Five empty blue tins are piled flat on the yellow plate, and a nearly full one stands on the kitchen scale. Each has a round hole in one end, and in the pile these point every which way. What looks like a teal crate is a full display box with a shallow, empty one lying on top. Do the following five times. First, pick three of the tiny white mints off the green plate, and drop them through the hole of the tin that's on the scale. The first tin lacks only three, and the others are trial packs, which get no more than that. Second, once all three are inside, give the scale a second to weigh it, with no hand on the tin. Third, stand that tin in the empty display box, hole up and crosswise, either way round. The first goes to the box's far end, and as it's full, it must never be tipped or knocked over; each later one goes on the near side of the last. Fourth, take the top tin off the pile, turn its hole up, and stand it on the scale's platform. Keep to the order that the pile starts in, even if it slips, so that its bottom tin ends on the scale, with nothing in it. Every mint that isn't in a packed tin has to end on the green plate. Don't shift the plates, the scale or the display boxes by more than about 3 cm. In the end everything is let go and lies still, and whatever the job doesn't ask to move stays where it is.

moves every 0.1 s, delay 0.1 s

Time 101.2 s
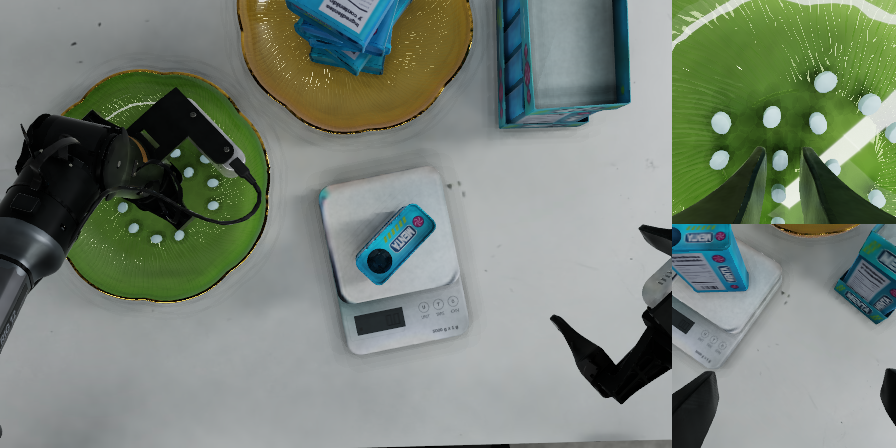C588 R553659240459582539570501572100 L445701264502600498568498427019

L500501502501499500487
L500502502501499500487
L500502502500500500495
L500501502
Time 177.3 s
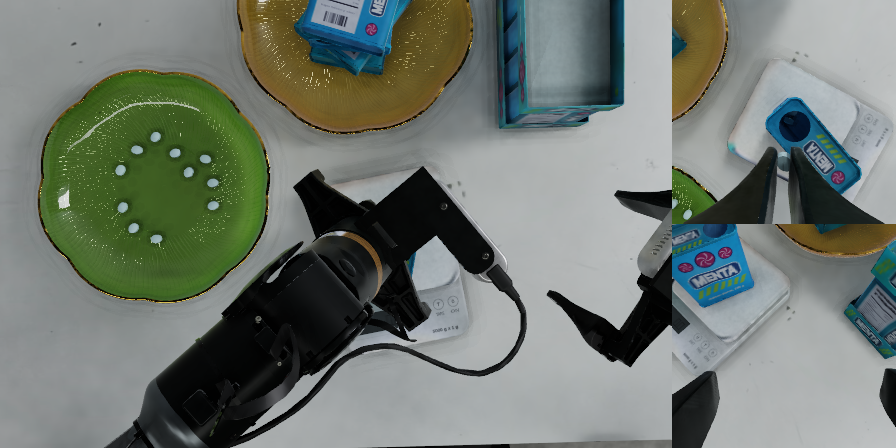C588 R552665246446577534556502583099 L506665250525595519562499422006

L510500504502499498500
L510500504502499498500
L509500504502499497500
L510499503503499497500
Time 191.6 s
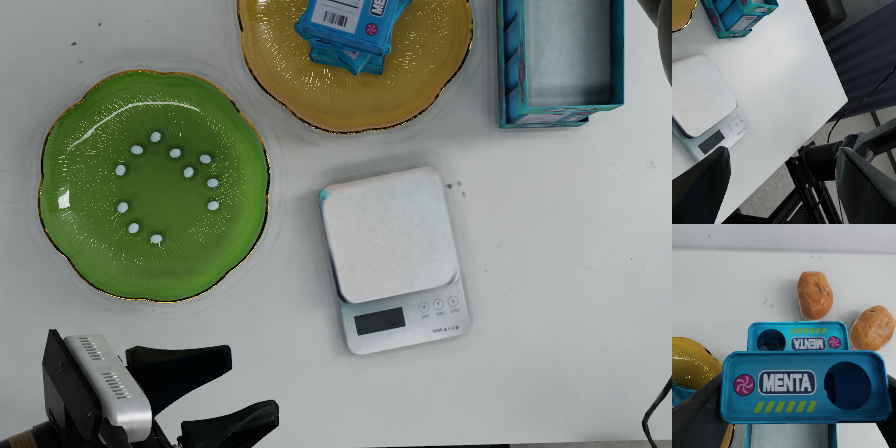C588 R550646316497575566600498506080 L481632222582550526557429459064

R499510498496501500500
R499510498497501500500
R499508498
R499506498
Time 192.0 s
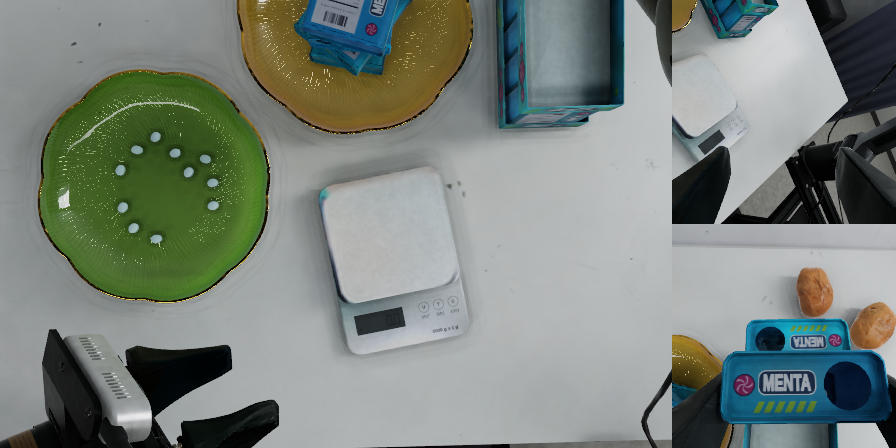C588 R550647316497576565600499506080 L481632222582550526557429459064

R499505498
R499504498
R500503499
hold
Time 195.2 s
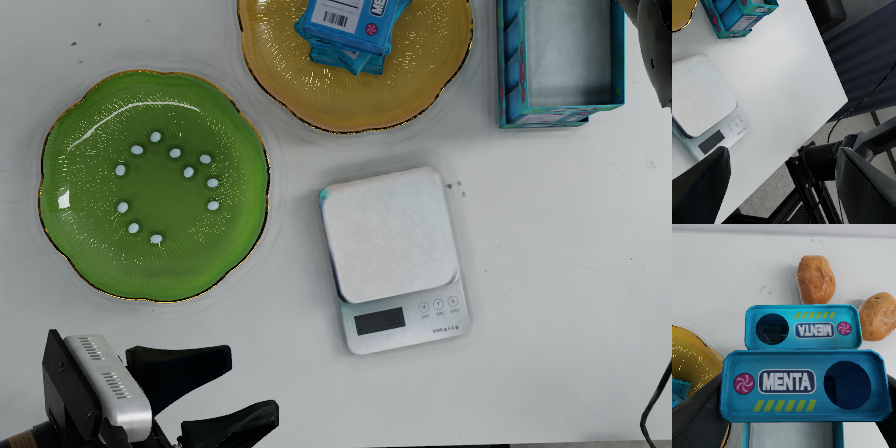C588 R550651315499578563600497506080 L481632222582550526557429459064

R499505502
R498503503
R498502503
R498503503
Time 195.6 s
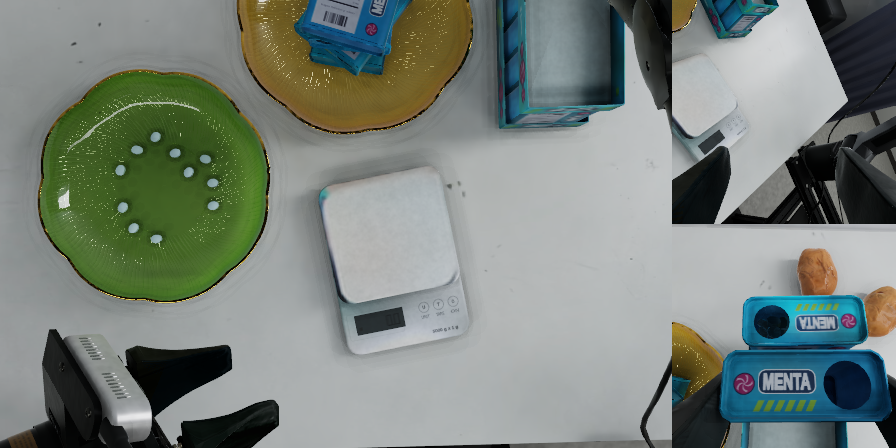C588 R550654314499578562600497505080 L481632222582550526557429459064

R499501503
R499501504
R499502504
R499501504
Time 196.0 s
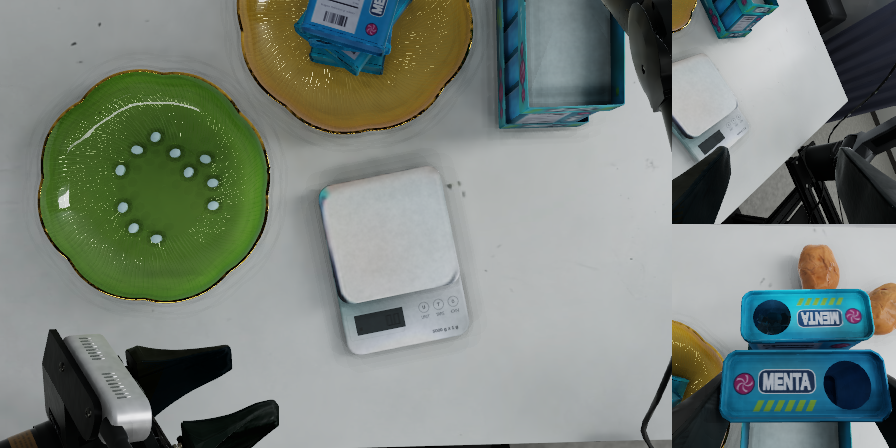C588 R550656314499578562600498505080 L481632222582550526557429459064

R499503504
R499504504
R499502504
R499503503
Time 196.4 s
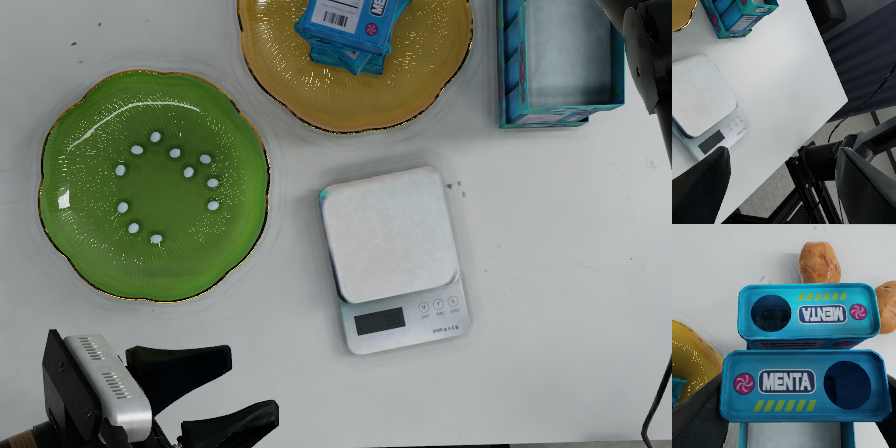C588 R550658314499578562600498505080 L481632222582550526557429459064

R499503503
R499502503
R499501503
R499501502
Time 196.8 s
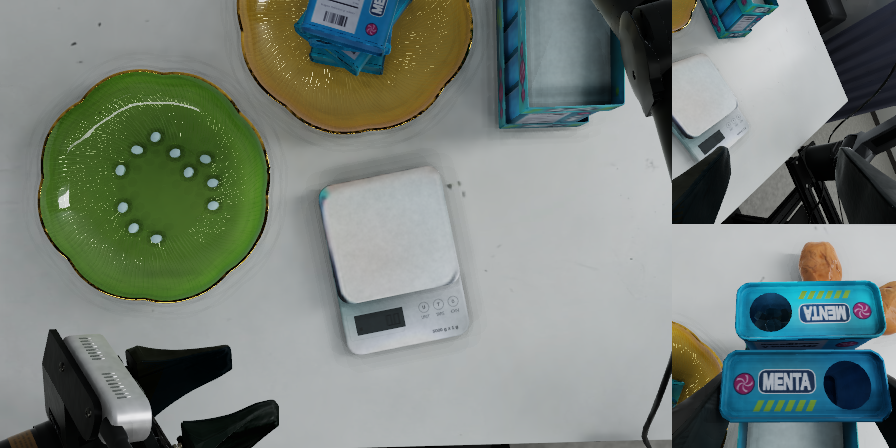C588 R549659315498578563600498505080 L481632222582550526557429459064

hold
hold
hold
hold
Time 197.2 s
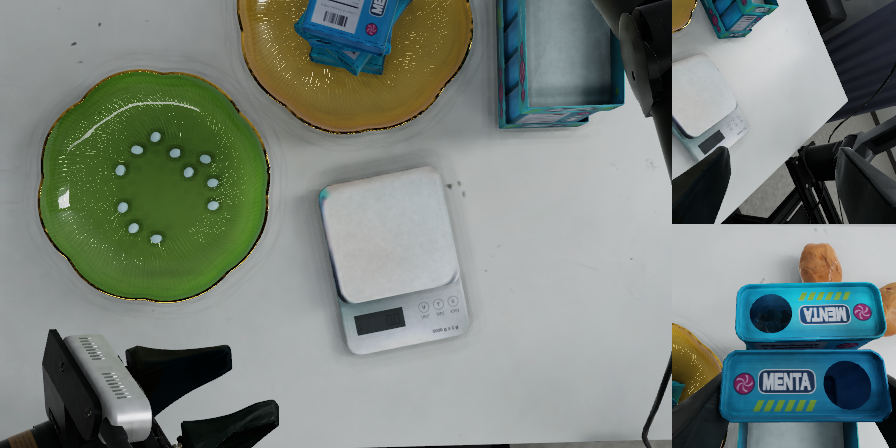C588 R549659315498577564600498505080 L481632222582550526557429459064

hold
hold
hold
hold
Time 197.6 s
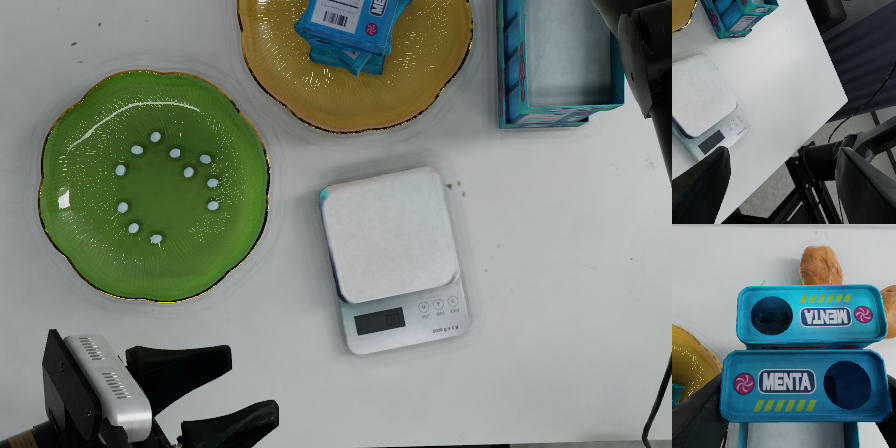C588 R549659315498577564600498505080 L481632222582550526557429459064

R501500499499500501520
R501500500499500501520
R499500500499500501511
hold
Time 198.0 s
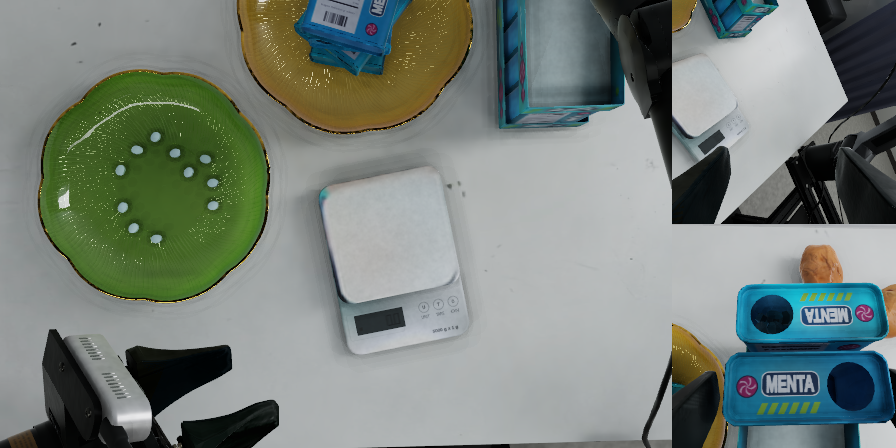C588 R549659315498577564600498506099 L481632222582550526557429459064

hold
R500498500
R500490494
R500484488
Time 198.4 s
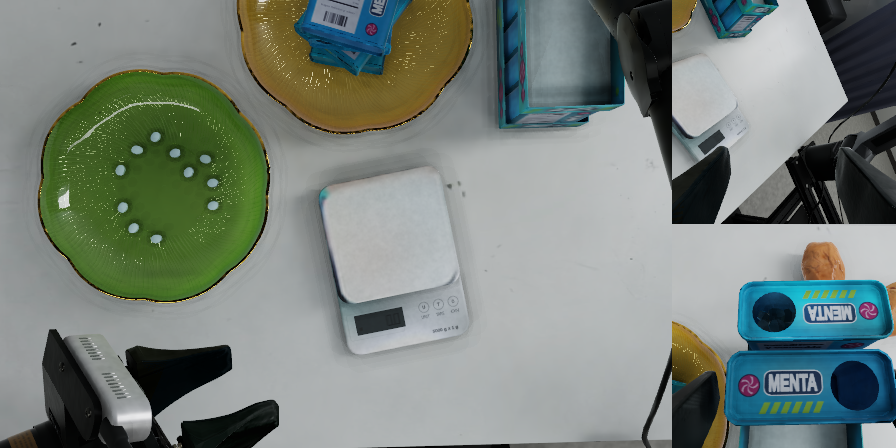C588 R549659315497578563600499506099 L481632222582550526557429459064

R500476481
R500470476
R492473473500501500500
R484478472498502500500
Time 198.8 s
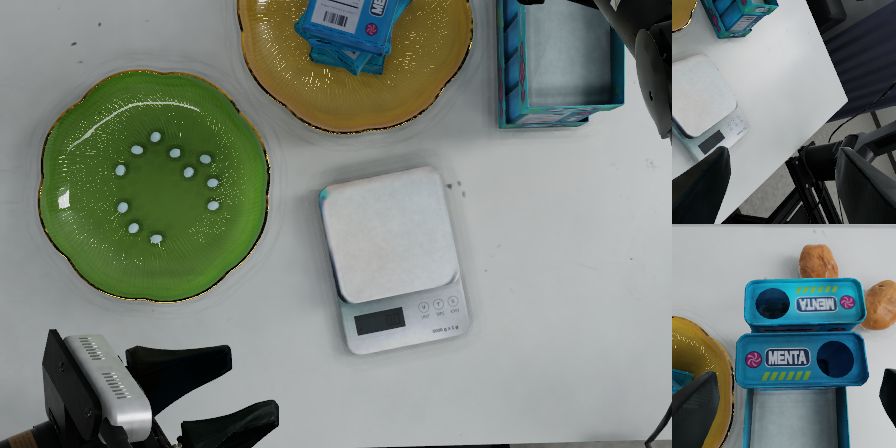C588 R548650308497577563600499506099 L481632222582550526557429459064

R473492477496505500500
R468503483496507500500
R465508488496508500500
R463510492498509499500
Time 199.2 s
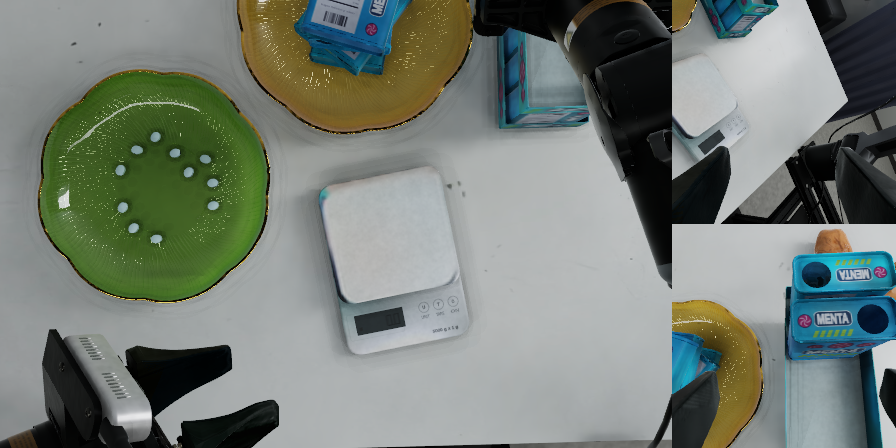C588 R538650302500580560600500501099 L481632222582550526557429459064

R463512492499510499500
R464512492500510498500
R478507495500508499500
R478506495502508498500
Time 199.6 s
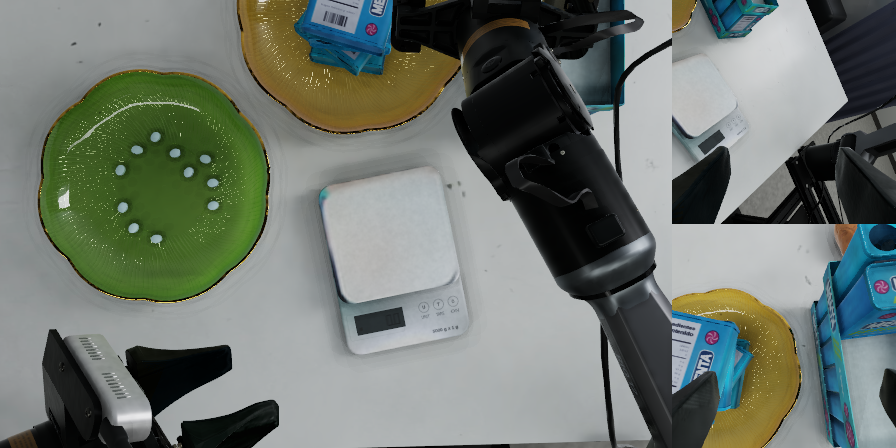C588 R524654298505581558600498493099 L481632222582550526557429459064

R474506494503509498500
R468507493504511498500
R477505495504507499500
R479503495505507499500
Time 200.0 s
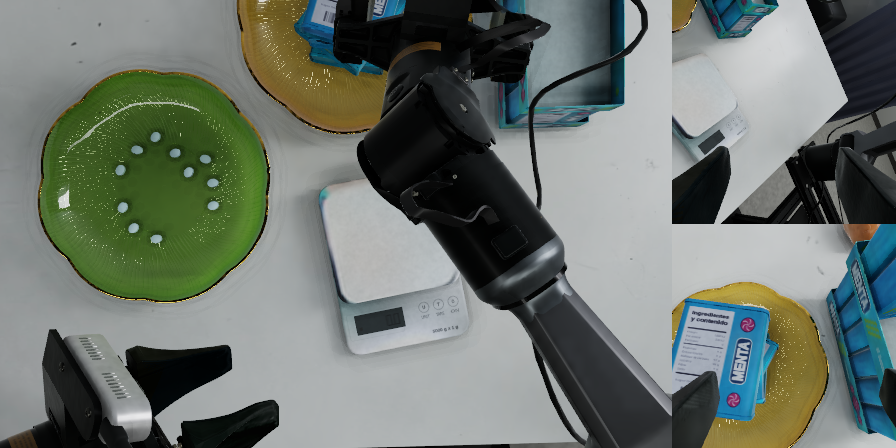C588 R513657295511580560599498485099 L481632222582550526557429459064

R480502496506507499500
R479502496507508499500
R480502495506507499500
R485501496505506499500
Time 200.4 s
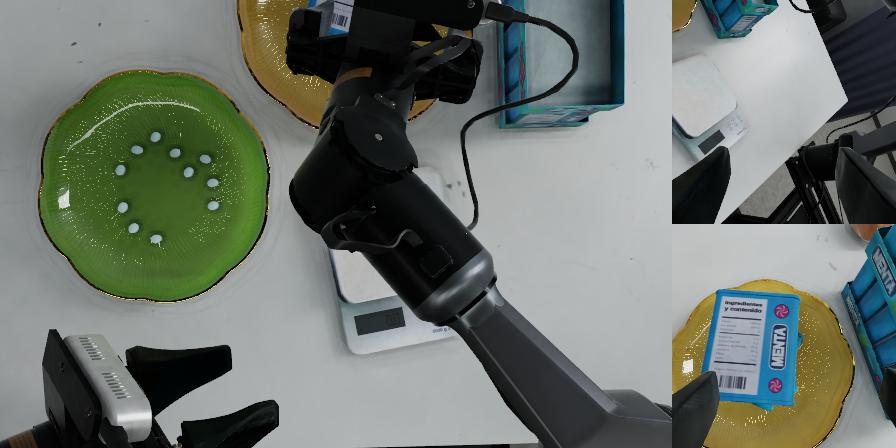C588 R506658293515576563598499479099 L481632222582550526557429459064

R490500498505505500500
R493501500505504500500
R495501502504504499500
R495501502504503499500
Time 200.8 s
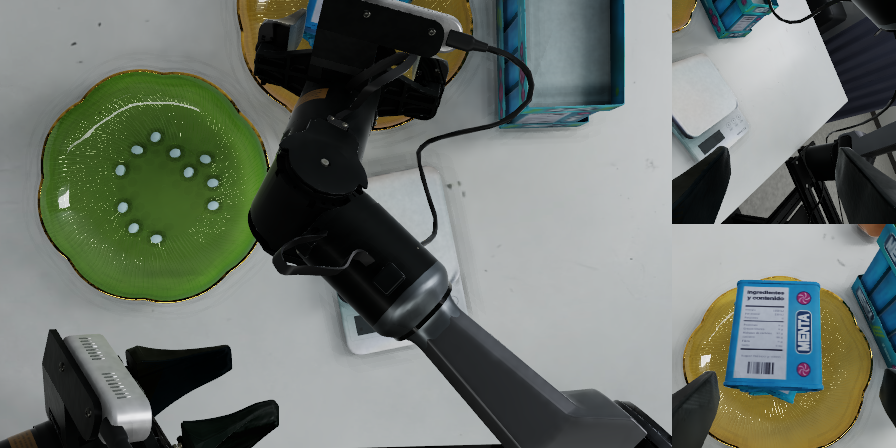C588 R502660292516574566597501475099 L481632222582550526557429459064

R496500501504503499500
R495500500504503499500
R496499501504503499500
R499499501503502499500
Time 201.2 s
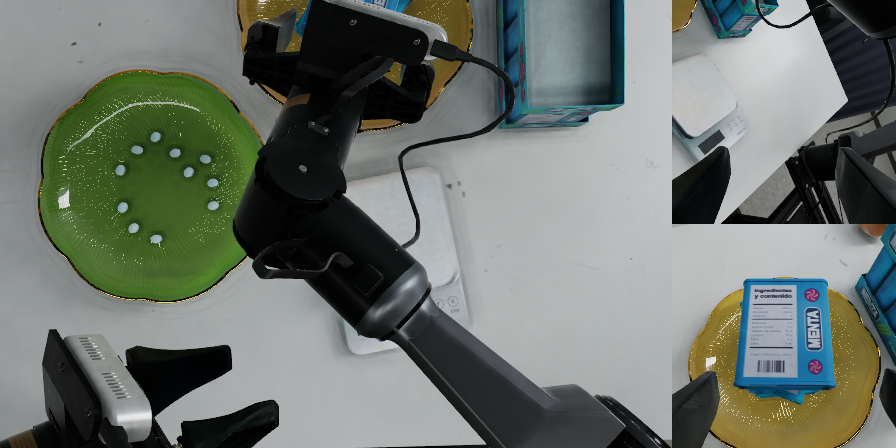C588 R499661292518572567596501474099 L481632222582550526557429459064

R501498502502502499500
R503498502
R503497502
R503498501
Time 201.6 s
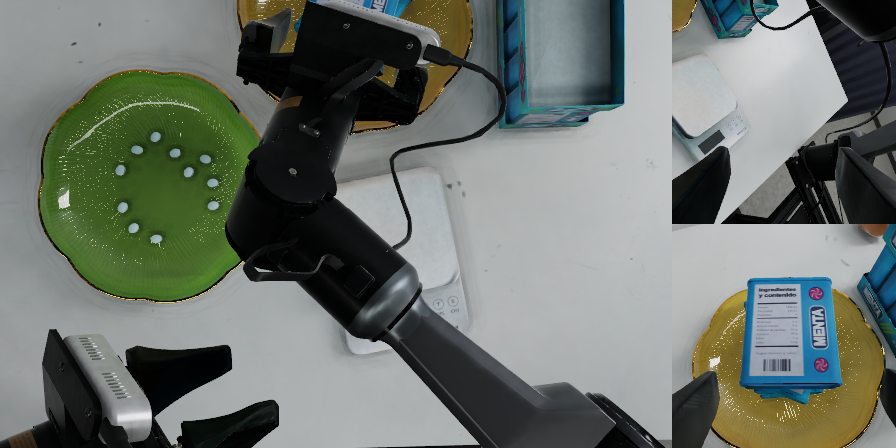C588 R498661292518572567596502473099 L481632222582550526557429459064

R503498501
R503498501
R502499501
hold
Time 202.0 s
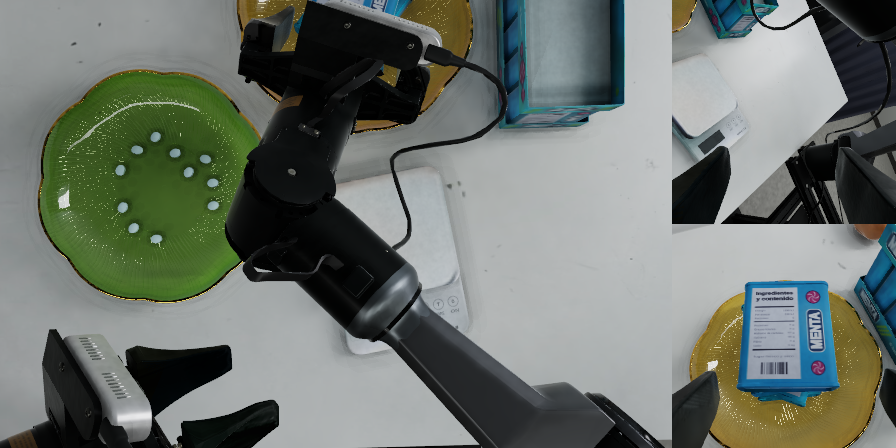C588 R499660292519571568596501472099 L481632222582550526557429459064

hold
hold
R498509503
R496518507498500500500
R497524512
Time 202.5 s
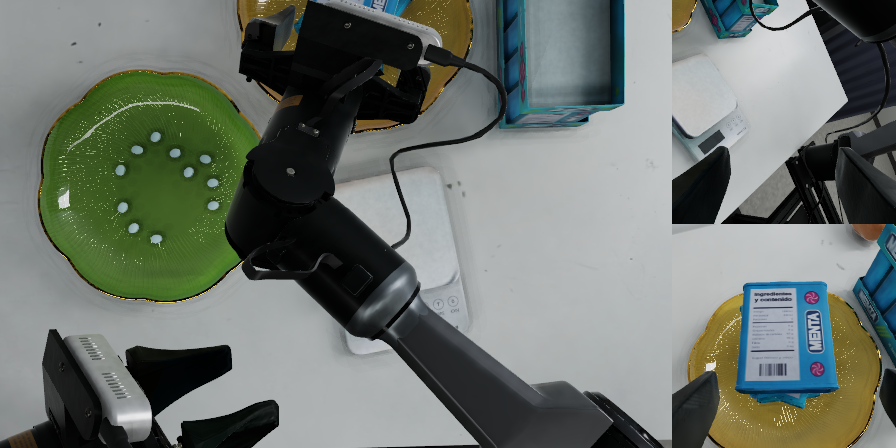C588 R499664293521571567596499471099 L481632222582550526557429459064

R497526516498500500500
R500521517
R502516517
R503511514
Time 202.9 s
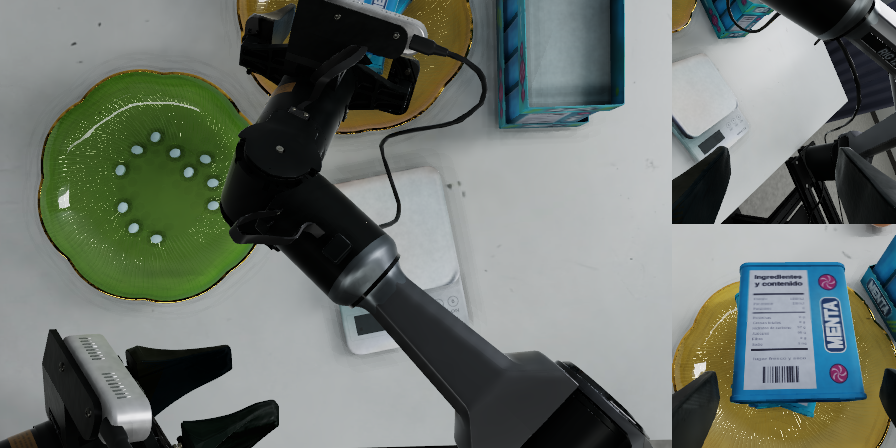C588 R499671297522572566596497471099 L481632222582550526557429459064

R502508513
R500504509
R499501507
R499499505
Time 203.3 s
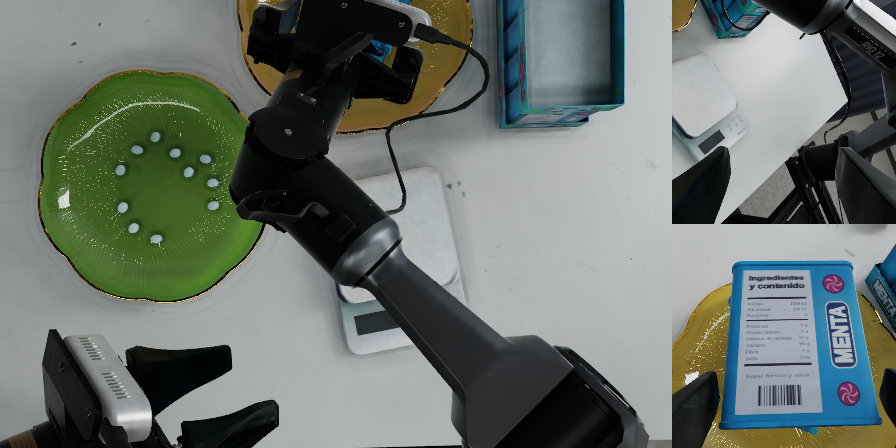C588 R499673299522572565596498471099 L481632222582550526557429459064

R499498504
R500499504500499502474
R500499504500499502474
R500499503500499501488
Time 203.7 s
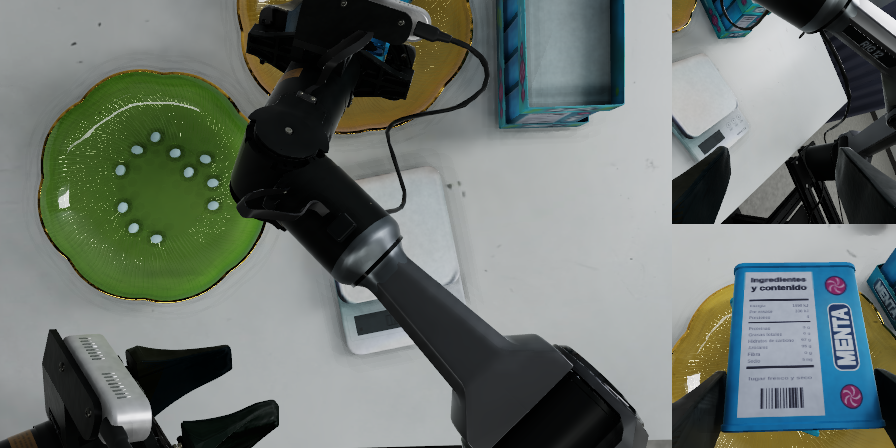C588 R499673299521572566596498471080 L481632222582550526557429459064

R499499502500499501494
R498499500500499501494
R499499500500499500494
R499489500500500500504
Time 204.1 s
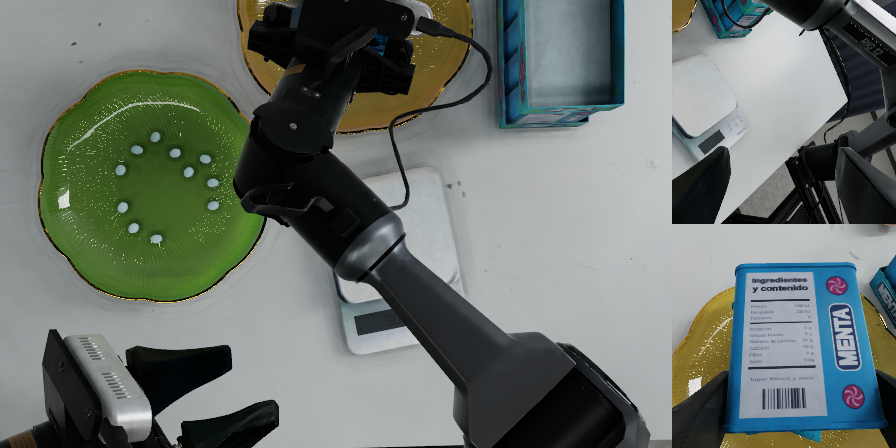C588 R499673300520572566596499472080 L481632222582550526557429459064

R500479499
R502468493501496500500
R504462485503492500500
R505463484503491500500
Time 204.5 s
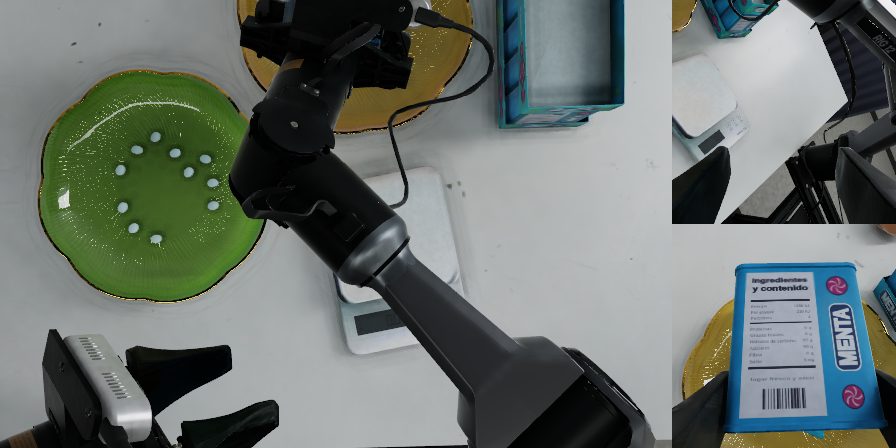C588 R499665299517572567597500476080 L481632222582550526557429459064

R502463481505487500500
R500464477506483500500
R499471479506484500500
R499469478507482500500
